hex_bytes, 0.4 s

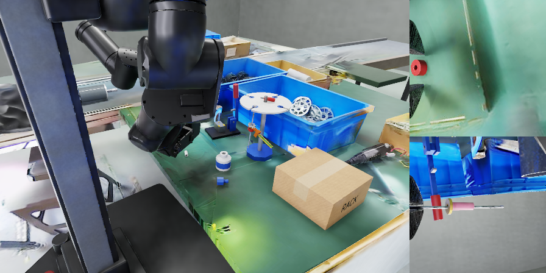R 24 365 834, 51 -6 86, 4 -99 -10, 3. L -184 509 990, -8 88 47, -99 0 -16, 34. Camera 523, 0 50 86, 100 0 0

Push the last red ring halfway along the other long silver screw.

800800800800800800FFF80E80E7FA800804809FFF
